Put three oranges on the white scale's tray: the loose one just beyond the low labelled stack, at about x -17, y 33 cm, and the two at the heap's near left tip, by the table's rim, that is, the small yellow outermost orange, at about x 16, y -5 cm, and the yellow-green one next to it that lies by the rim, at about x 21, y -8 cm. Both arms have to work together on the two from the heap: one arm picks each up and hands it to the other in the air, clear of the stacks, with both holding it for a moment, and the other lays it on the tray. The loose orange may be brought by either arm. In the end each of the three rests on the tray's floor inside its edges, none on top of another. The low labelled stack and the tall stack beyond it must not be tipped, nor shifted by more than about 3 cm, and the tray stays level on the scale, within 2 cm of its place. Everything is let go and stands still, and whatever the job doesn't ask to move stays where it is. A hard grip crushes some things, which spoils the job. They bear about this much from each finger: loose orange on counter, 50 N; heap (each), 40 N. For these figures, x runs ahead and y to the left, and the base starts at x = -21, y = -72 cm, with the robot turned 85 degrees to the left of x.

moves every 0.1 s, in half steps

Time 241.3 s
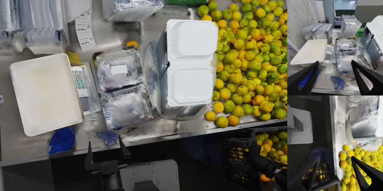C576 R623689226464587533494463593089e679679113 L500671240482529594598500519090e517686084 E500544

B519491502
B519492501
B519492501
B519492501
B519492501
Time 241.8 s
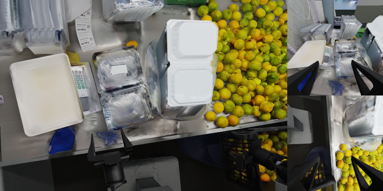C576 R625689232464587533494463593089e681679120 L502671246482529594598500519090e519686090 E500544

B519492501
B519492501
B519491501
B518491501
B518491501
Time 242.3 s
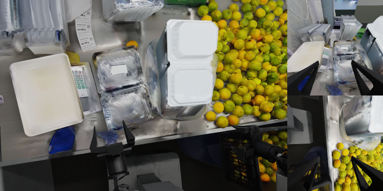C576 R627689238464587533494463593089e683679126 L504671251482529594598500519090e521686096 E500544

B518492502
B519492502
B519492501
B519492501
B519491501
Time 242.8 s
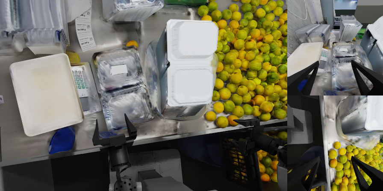C576 R628689244464587533493463593089e685679131 L505671257482529594598500519090e523686101 E500544

B519491501
B519491501
B519492501
B519492501
B519492501
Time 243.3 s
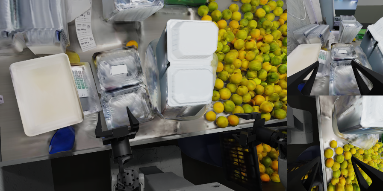C576 R630689250464587532493463593089e686679138 L507671262481529594598500519090e525686107 E500544

B519492501
B519492502
B518492502
B518492501
B514493501
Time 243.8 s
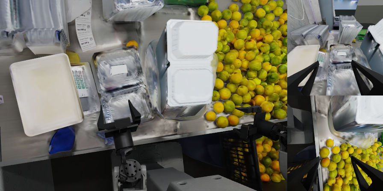C576 R632689256464587532493463593089e688679144 L508671268481529594598500520090e527686113 E500544

B509495501
B505497500
hold
hold
hold
R496530500490500503487
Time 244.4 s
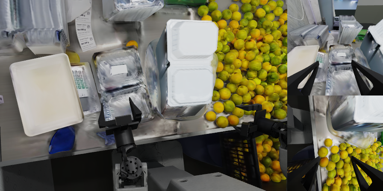C576 R632689258463587532493463593086e689679146 L509671270481529594598500520090e528686115 E500544

R490560501482500505487
R490572505477502506493e516498525
R496548506484502505500e526490524
R502536506488500501487
R502536506490502501487
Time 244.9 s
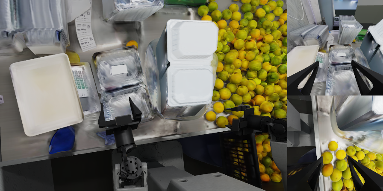C576 R630702258460590519494477597066e692679150 L509671270481529594598500520090e528686115 E500544

R494532505490502503493
R494530502490502503500e519492518
R496524502492500503500e525488518
R502518504494500500500
R504516506
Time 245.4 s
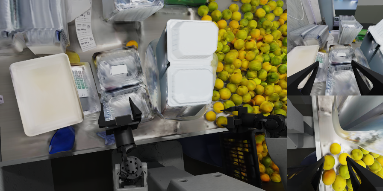C576 R628708258458590513495484599062e695678154 L509671270481529594598500520090e528686115 E500544

R500516504496500502500
R498518500494500502500e515492513
R498518502494500502500e519490516
R500510504
R504504504
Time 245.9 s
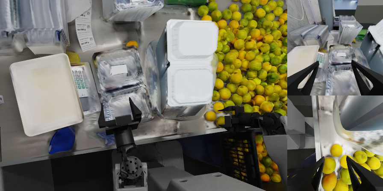C576 R627711257457590509495488599062e697677156 L509671270481529594598500520090e528686115 E500544

R502500504
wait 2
Re523484508
Re547466518
R506502500e560454525
R504502500e560452527
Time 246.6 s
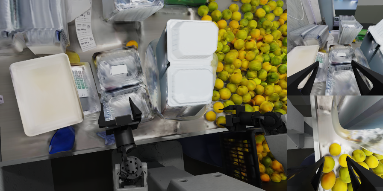C576 R628711258457590510495487599062e703672159 L509671270481529594598500520090e528686115 E500544

Re560448531
Re563442535
R504500500e565436537
R504500498e565432541
R504502498e563430543
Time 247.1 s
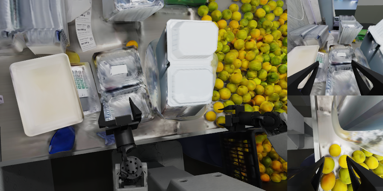C576 R627711258457590510495487599062e714663165 L509671270481529594598500520090e528686115 E500544

R504502498e558428547
Re556428549
R504500500e552426550
R504500500e550424552
R506500500e546422554
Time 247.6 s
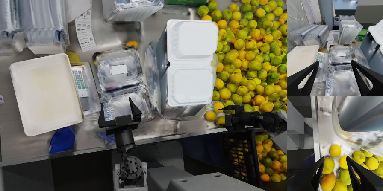C576 R627711258456590509494487599062e724650174 L509671270481529594598500520090e528686115 E500544

R506500498e542422554
R506500500e538422555
R506500502e534422557
R508500503e530424555
R510498505e524432548
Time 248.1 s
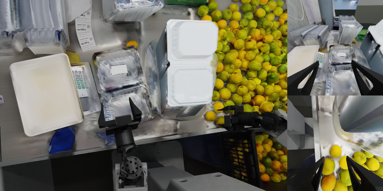C576 R626711258456590509494487599062e730637185 L509671270481529594598500520090e528686115 E500544

R510498503e519440542
R508500501e515446537
R506502498e513452535
R506500500e510458531
R506498502e508460529
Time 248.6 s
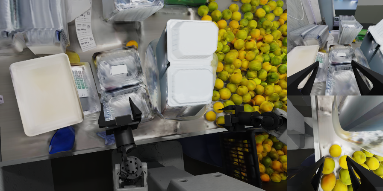C576 R627711258457590509494487599062e733628192 L509671270481529594598500520090e528686115 E500544

R506500502
R504502500
R500504496
R501508486
R501506492
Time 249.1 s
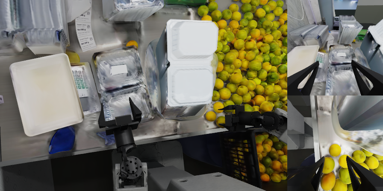C576 R627711258457590509495487599062e733625194 L509671270481529594598500520090e528686115 E500544

hold
hold
hold
hold
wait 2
R494522502
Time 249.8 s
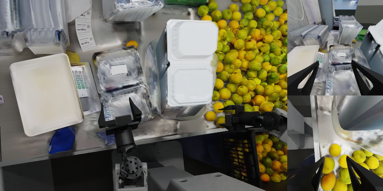C576 R627711258457590509495487599062e733626194 L509671270481529594598500520090e528686115 E500544

R486546505
R478554504
R470548502
R478534502
R484526503
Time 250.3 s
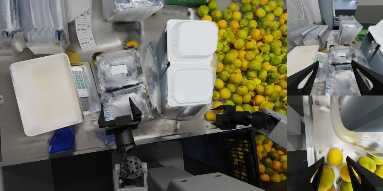C576 R624720259457590509495487599062e730634195 L509671270481529594598500520090e528686115 E500544

R492516501500500500495
R494508500500500500495 Le490500499
R496502498500500500492 Le490500499
R498502498500500500492
R498502500500500500492
